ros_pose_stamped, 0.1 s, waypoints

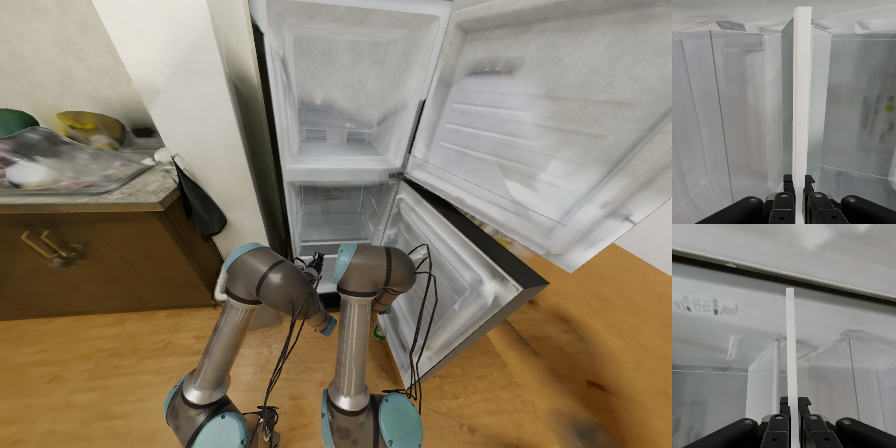R 659 -252 509, 88 -35 -32, -34 0 -94, 9. L 656 -45 507, 88 -34 -32, 34 0 94, 9. Camera -28 -13 1305, 76 -11 -64, -10 -99 5
right_pose: {position: {x: 0.6586, y: -0.2521, z: 0.5089}, orientation: {x: -0.498, y: 0.641, z: -0.503, w: 0.298}}
right_gripper: {position: 0.0087}
left_pose: {position: {x: 0.6561, y: -0.0446, z: 0.5073}, orientation: {x: 0.642, y: 0.500, z: 0.297, w: 0.500}}
left_gripper: {position: 0.0085}

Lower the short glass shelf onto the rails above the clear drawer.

right_pose: {position: {x: 0.6772, y: -0.2504, z: 0.4680}, orientation: {x: -0.458, y: 0.615, z: -0.540, w: 0.347}}
right_gripper: {position: 0.0000}
left_pose: {position: {x: 0.6750, y: -0.0429, z: 0.4667}, orientation: {x: 0.616, y: 0.460, z: 0.346, w: 0.538}}
left_gripper: {position: 0.0000}
